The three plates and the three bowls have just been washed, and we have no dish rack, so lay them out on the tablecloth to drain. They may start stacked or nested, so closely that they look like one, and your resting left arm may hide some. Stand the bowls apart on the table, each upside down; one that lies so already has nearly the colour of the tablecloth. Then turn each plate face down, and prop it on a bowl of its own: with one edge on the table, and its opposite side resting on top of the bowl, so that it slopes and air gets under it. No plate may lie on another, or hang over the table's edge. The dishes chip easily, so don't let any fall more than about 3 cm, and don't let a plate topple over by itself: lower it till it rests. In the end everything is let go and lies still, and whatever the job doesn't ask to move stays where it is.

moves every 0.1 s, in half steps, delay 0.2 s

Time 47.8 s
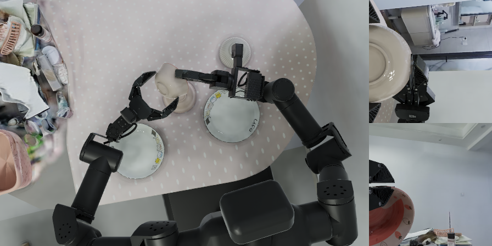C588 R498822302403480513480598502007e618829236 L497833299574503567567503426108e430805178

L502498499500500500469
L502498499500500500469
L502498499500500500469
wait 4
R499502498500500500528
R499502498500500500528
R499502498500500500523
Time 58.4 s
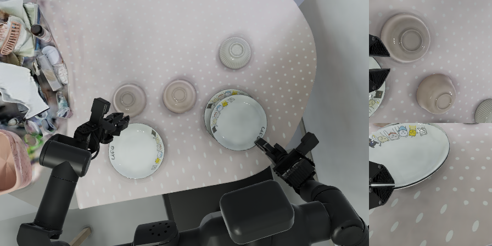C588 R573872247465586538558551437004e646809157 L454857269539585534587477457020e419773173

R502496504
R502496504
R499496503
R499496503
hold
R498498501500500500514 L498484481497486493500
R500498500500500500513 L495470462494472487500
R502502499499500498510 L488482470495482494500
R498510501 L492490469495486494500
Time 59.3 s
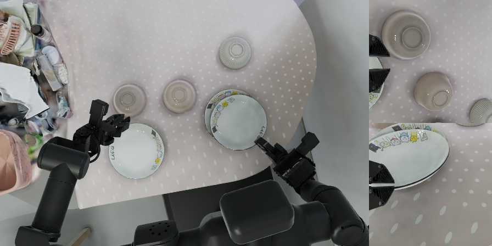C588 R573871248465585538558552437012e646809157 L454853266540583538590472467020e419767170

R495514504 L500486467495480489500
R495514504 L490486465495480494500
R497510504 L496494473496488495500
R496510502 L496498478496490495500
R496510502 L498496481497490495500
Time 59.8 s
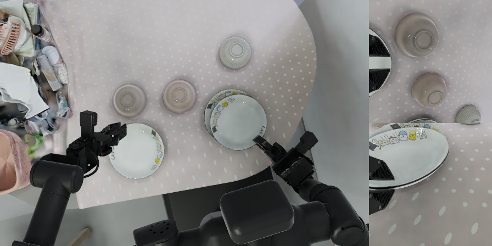C588 R572873249465586538558551437015e645811157 L453849259540582541592465480020e421752165

R496508502 L496498482497490495500
R496506502 L497498484496490497500
R498508501 L498498486496492497500
R498508501 L500496487498492496500
R498508501 L499498485497492495500
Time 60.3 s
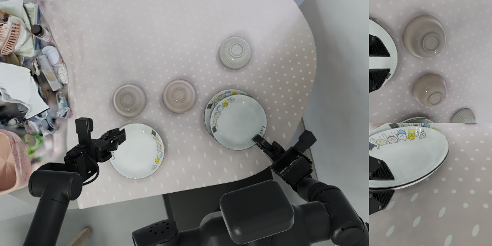C588 R572875250465586538558552437015e645812158 L452848256540582542591461489020e422747162

R497504499 L499500489498494496500
R497504499498498501485
R497502499498498501485
R503502501500500500491e494502496
Re493500494
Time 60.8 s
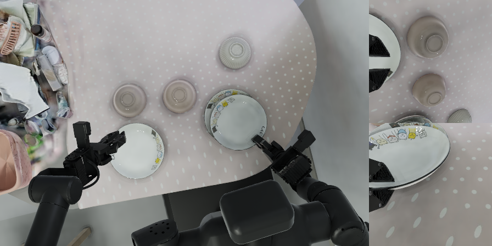C588 R571876250465586537558551437005e644813158 L453848254540581543591459493020e423745161

hold
hold
hold
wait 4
R494472507503496496496 L499506483497490495500
R492442515505492496496 L498512468496480491500
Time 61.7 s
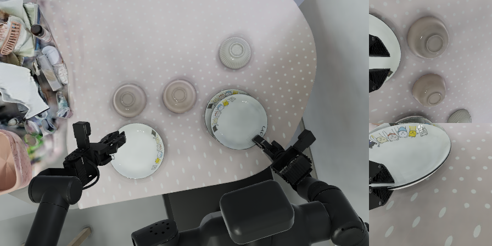C588 R571876250465586538558552437005e644813159 L452848254540581543591459493020e423744160

R485438520509492500496 L497514466496480491500
R477450540516484497496 L501520464495480489500
R470462554519476489496 L500526458494474487500
R474470548514484493496e494538554 L502520468496482491500
R472474549517482494496 L501520469494484492500
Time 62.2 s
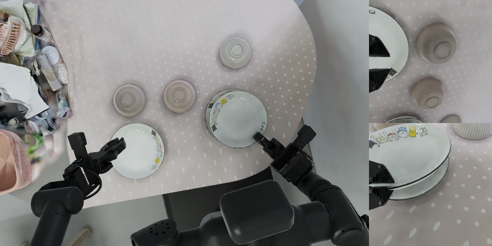C588 R569866256467585540568551448005e645817165 L452852246538579549586450513020e425740158

R469474555520476491496 L500522467495478489500
R475474545516482492496 L501520471496484491500
R474472548516482492496 L503520470496484491500
R468472553519474489496 L500522467496480491500
R473474546514482493496 L502520468494486492500
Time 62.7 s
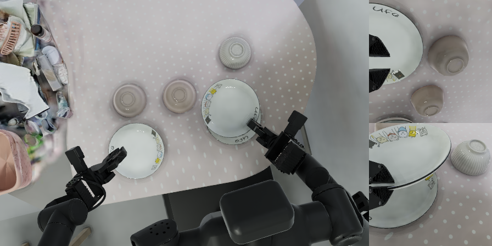C588 R564861266467583545579550466005e644825182 L452856240536577552579445527020e427738155

R474474548514482493496 L504520471496486491500
R469472555519476489496 L501520471498480490500
R476474547516482492496 L504518471496486491500
R476474547516482492496 L503518474495488494500
R470474554519474489496 L501520473496482491500
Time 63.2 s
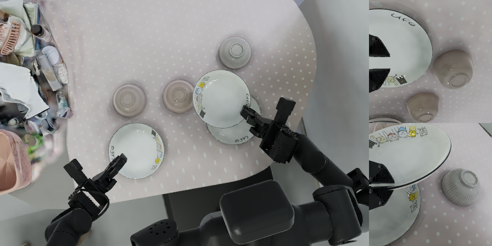C588 R558855279466579551588546487005e644828199 L452861233534577555570440540020e427738154

R475474545516482492496 L503518474497486493500
R476472547516482492496 L503516474497488493500
R468472553519474489496e498484580 L503516474496486491500
R477472549516482492496e502482565 L505516478497490493500
R479472548516482492496 L504514480497490493500
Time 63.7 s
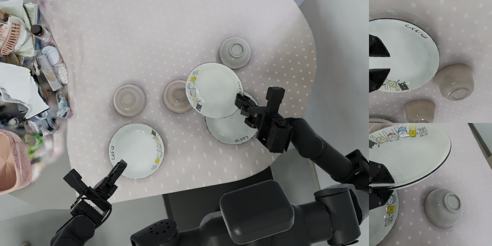C588 R551851290462575554592538511005e643827214 L451865227531576557560438551020e427739154

R469474552519476489496 L504516476497486493500
R478474546515484490496 L504514480497488495500
R479472548515482490496 L507514481497490493500
R471472556519476489496 L504514480498488492500
R479472548516484492496 L501512484497490495500
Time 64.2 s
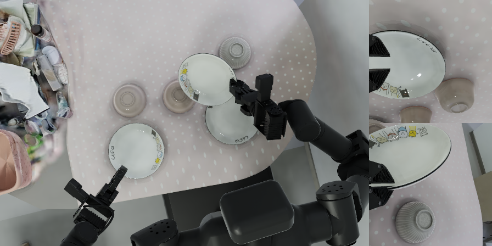C588 R546847301459572557591527531005e641823229 L451868223529576558551436558020e427740153

R481472549515484490496 L500514482497490495500
R473472555518478487496 L502514481497490495500
R483472548516486492496 L503512483497492495500
R484472550518486491496 L502510486498492496500
R483476557521480483496 L500512482497490495500
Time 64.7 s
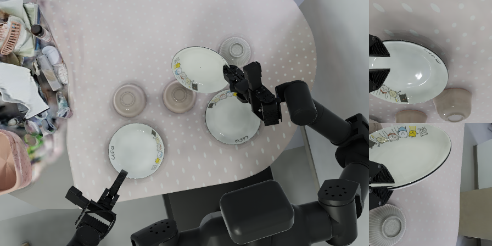C588 R541841313456567560587513548005e638818241 L451871219527575560542435563020e426741153

R490476545515488489496 L504508485497494495500
R492474548517490490496 L501508488498494496500
R493478561523486483496 L500510487498492496500
R505474575527490478496 L503512483497492495500
R509472575527492478496 L502512486497492495500
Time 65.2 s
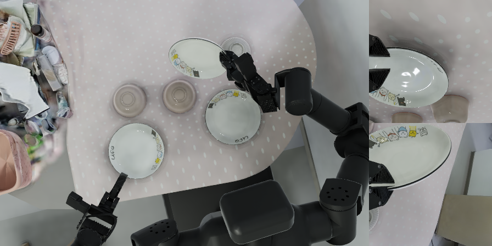C588 R539838326456563564579493560005e635812249 L451873216525576560536435567020e426742153

R506484546515496486496 L500508491
R511484546517498485496 L501506493499496498500
R517484563525496479496 L500506491499496498500
R515484550519498484496 L503506492
R514484549519498484496 L502504495499496498500
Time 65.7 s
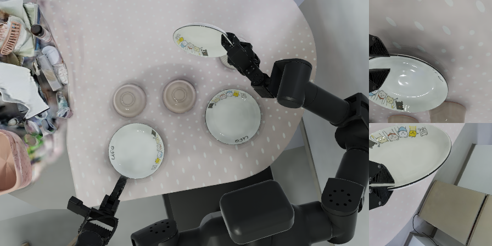C588 R542835341464557574573468561005e634806255 L451874213524576561531435569020e426743153

R518484562525498479496 L501504493
R519484549519500484496e495490509 L504504494
R516486543519500484496 L505504496501498497500
R520488552526498481496 L503502496
R528492555530498475496 L500504496
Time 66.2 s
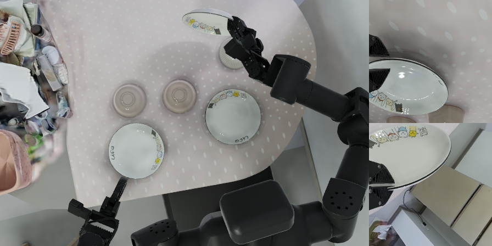C588 R546834352471549582566448554005e634802258 L451875212524575561528434570020e426744153

R531492547532500474496
R528496531532498474496
R529502519532498474496
R533508504532498474496
R532510493530498475496
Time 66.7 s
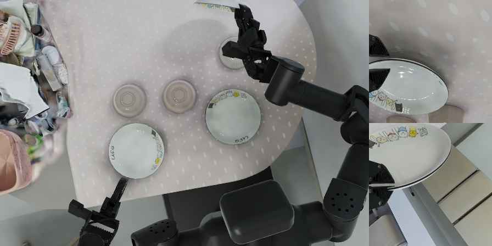C588 R554834362479531593549421537005e635800259 L451875212524575561528434570020e425744153

R533518480529498473496
R530522470529498473496
R529522468526498476496
R526520472523498478496
R523514478518500482496
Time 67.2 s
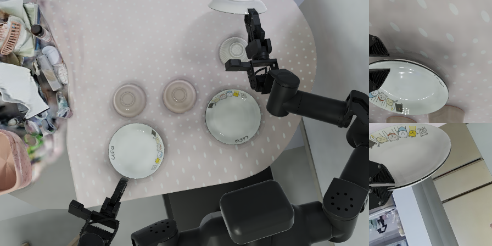C588 R562838357482510598529405515005e638802256 L451875212524575561528434570020e425744153

R513506490511500490496
R512502492510500493496
R512496492514500491496
R514502491512500492496
R512502492510500493496
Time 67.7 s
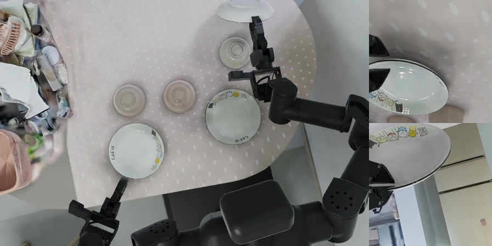C588 R565841353482501598518402505005e640804253 L451876212524575561528434570020e425744153

R510500493510500493496
R510498493510500493496
R512500492510500493496
R509498496506500495496
R506496499
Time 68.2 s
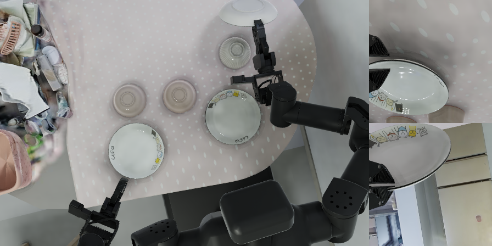C588 R567843351481496598513401498005e640805252 L451876212524575561528434570020e425744153

R504492503
R499490503
R499490503
R499490503
R501490502
R501492502
R501494502
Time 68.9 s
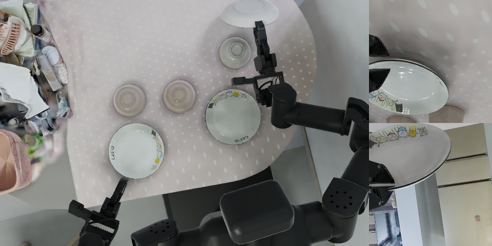C588 R568843351482495598512401497005e640805252 L451876212524575561528434570020e425744153

hold
hold
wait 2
R504522480510498493496
R508544461517498485496
R507562459509500487496
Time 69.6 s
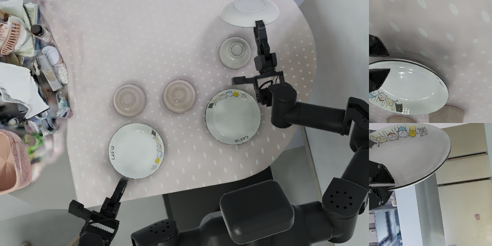C588 R568841350481490598510401492005e640806251 L451876212524575561528434570020e425744153

R505560460503500492496
R507546463502500495496
R507542463494500496514
R505530464489500496505
R505530469488500497506
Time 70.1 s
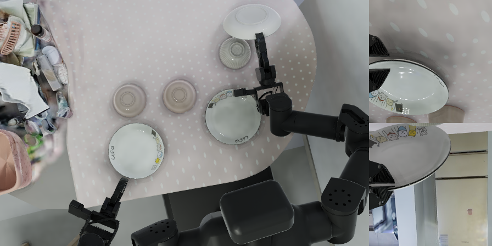C588 R570852341480487597503401487006e639811248 L451876212524575561528434570020e425744153

R509544472486500498500
R509550473483500497506
R508550474483500497505
R507546477486500498507
R506548480485502496505
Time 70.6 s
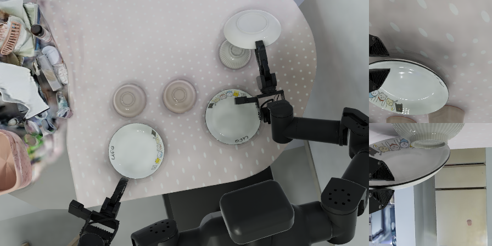C588 R571858335479495598501400495015e641811246 L451876212524575561528434570020e425744153

R507548481485502496507
R502544481486500498505
R501534484488500499500
R503532488490500498507
R504532489490500498506
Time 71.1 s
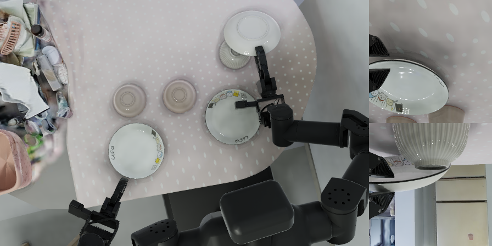C588 R572865332480504598499400504024e641812245 L451876212524575561528434570020e425744153

R506532488490500498500
R505528491490500498500
R505530491490500498515
R505528491488500497515
R505526491488502497511
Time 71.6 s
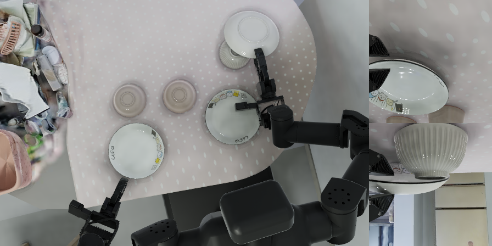C588 R572869331479509597498400509033e642812245 L451876212524575561528434570020e425744153

R504518494493502499500e501504493
R504516494
R504518494
R504518494
R504516494
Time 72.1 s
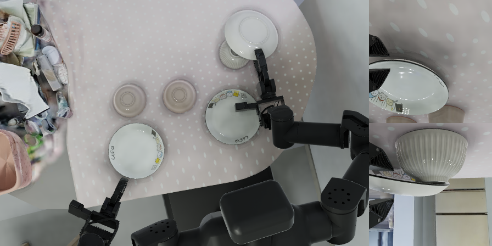C588 R572870331480512597498401512043e642812245 L451876212524575561528434570020e425744153

R504516494
R502512495
R501508497
R501504497
hold
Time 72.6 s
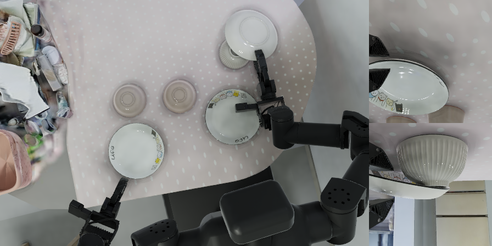C588 R572872330480513597497401513043e642812245 L451876212524575561528434570020e425744153

hold
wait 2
R506498471 L500504504499502498500
R510496442499502503500 L498510510499504498500
R511500435 L495512513500504500500
R501492451490506511475 L495514513501506502500
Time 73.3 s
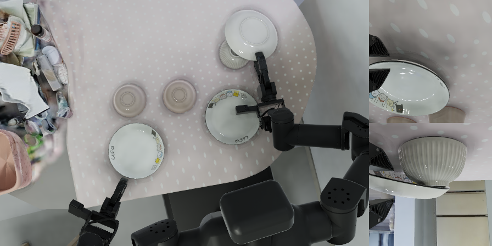C588 R573871325480514597498401513043e643812243 L451877212525575561528434570020e425745154

R496482464485512520475 L498516514501506502500
R486468476486514527482 L501516517
R486470480484516527493 L504516518
R491478491493510517500 L502510514
R490480494492508515500 L502508513
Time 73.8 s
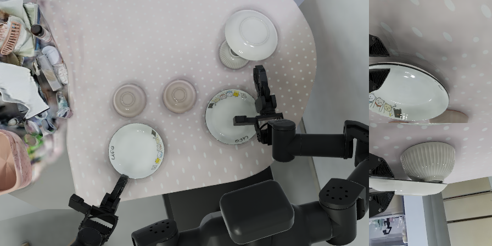C588 R572868315487523596517405525020e646814238 L451881215527576560530435569020e423750155

R491484491488512517500 L502510513
R486476493492512520500 L502508514
R491488495494506512500 L501504511
R496490495495504509500 L498504510
R496490495494506510500 L500504509
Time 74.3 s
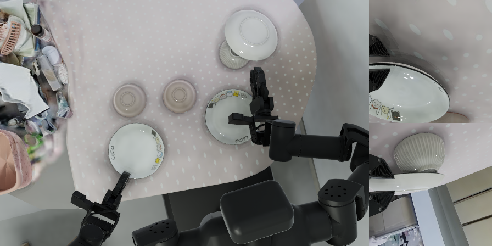C588 R570864313491529595531410530019e645817235 L452883217527576560530434569020e423753156

R493488494494506510500 L501504511
R491486495494506512500 L501506511
R491486495494508512500 L501506511
R495490498497506508500 L499504507
R497496499 L497504504498502501481
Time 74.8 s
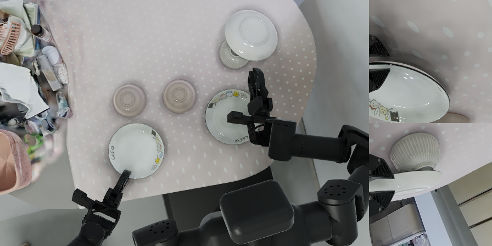C588 R569861312494534594540415534019e644819233 L453884219527575560530434569019e422754156

L498504501498502501481
L499500503500500500488
L498500501500500500494
L499500503500500500494
L499500503500500500494
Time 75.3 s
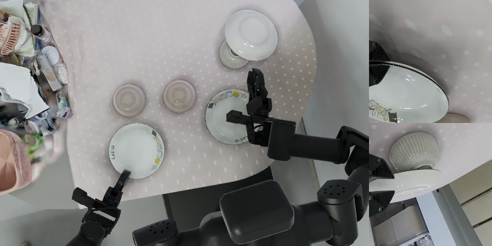C588 R568861312494534594542416533019e643821231 L453885219527576560531435569006e423753156

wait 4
R495490494492506511500 L498470501502510513494
R490482487484514523500 L498440501506518526494
R489482492491510518500 L502448504506512517494
R496492487489512519500 L506450513506514517494
R498498477483516524500 L500438518506522526494
R499500470481518529500 L494432538507524530494
R506508466481518529500e497516461 L492438548507522530494
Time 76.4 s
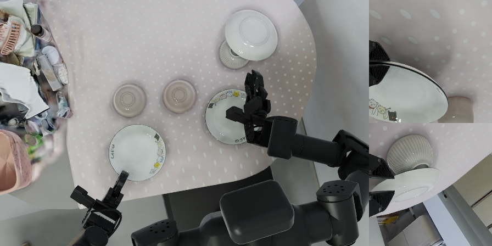C588 R566858308497545589561430537019e640825227 L451873220519579558555442561006e425744154

R507508477488510517500e507502483 L498460537508514516494
R507506483490510516500 L498460537508514516494
R507510472485514525500 L490452545506520526494
R505508478491510518500 L497460539507516519494
R507510477490510516500 L496462542508516516494
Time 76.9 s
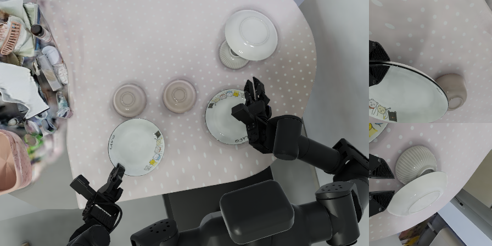C588 R567860301497556583578450537019e639829218 L448862229510581558575455548006e429735154

R506512471484514523500 L490458549507520523494
R505508478488512517500 L492462544507514519494
R507508477488512517500 L496462542507516519494
R503510470484514523500 L490458549506520526494
R505508478490510516500 L493464545507516519494
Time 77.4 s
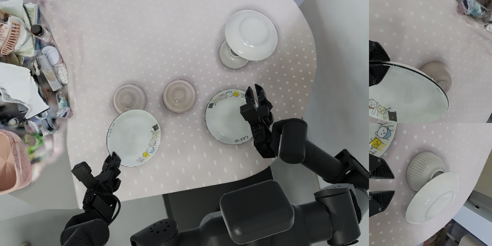C588 R568862295495564577588466533019e638831209 L445854237504580560588468536006e430731155

R507510477489512519500 L495462545507516519494
R505512469483514526500e488508442 L488456550508520527494
R504510476488510517500e485508454 L492464539509514518494
R506510475488512517500 L495468536506514517494
R505510469485514525500 L488462541507520528494
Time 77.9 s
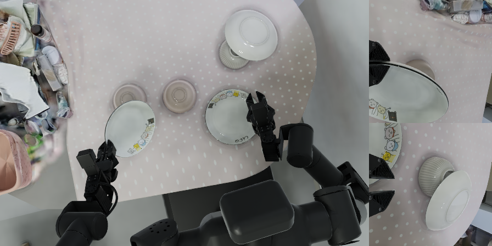C588 R570865289491571570596486526019e637832198 L442845248497577564596485522006e431729156

R509514463482518528500 L487452551511522532494
R510514460480518527500 L487458542513520532494
R508514461480518527500 L488462535514518533494
R510514464482518528500 L488464530515516533494
R508514461481518529500 L495466527516518530494
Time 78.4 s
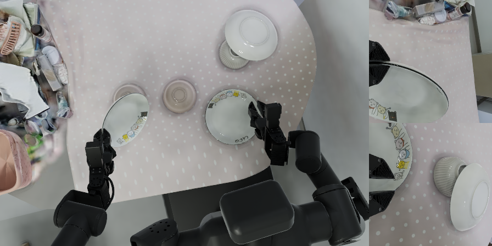C588 R571867280483578560598513511019e636831186 L437836258487569571599512505006e431728157

R510514460480518527500 L495468522515516531494
R509514463482518526500 L493472517515514531494
R509514463482518528500e520472453 L493472519516516530494
R509514463482518526500e525468459 L493476517516516530494
R511516462483514524500 L491476518515514533494
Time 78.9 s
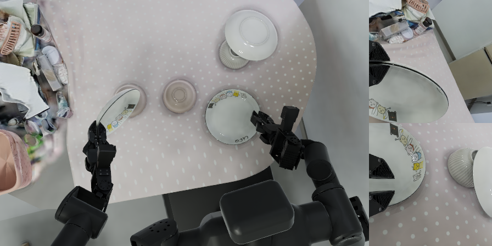C588 R572870271470581551591540492019e636827173 L435828264481553583591541495006e430730158

R508514465483514524500 L493482519515514533494
R511516468483514521500 L495486522517514532494
R507512472485514520500e516472473 L496496524516514530494
R507512472486514518500e522470476 L499504525515516531494
R507512472487510515500 L501514530515516533494
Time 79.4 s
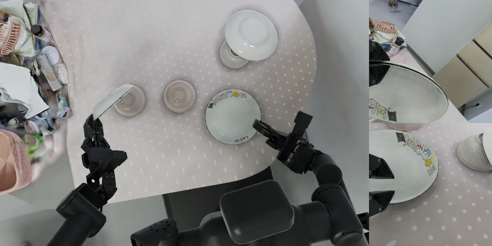C588 R573872263458579544579556474019e639821164 L432823269479533592573567492006e426737160

R505512473487508515500 L504518536517514532494
R506510480489508514500 L507528539517514532494
R505508482491508513500 L508530540517514532494
R506508484492508511500e517478490 L508536540517514532494
R505508487494508510500e521478492 L509538542517514532494
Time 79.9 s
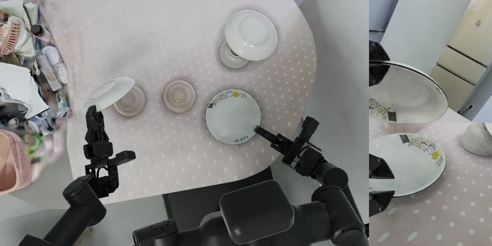C588 R574874258451577540568563462019e642815159 L433830278486514598549587495006e421755164

R501508484494504507500 L507538539516512528494
R498506487494502505500 L505530533514510524494
R499502494495502504500 L504522527511508519494
R502502499 L501510517505504511494
R501502497 L501506515504504509494
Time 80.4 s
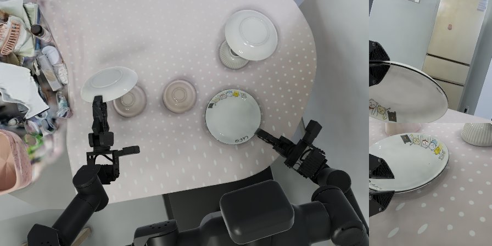C588 R574875255448576539562565457019e644812157 L436839287495499600526597502006e420776167

Re512490503 L503504516508506512494
Re515490504 L503506516507506510494
R497500495 L502504514506504508494
R496500497499500503500 L502502513506504508494
L503502512506504508494
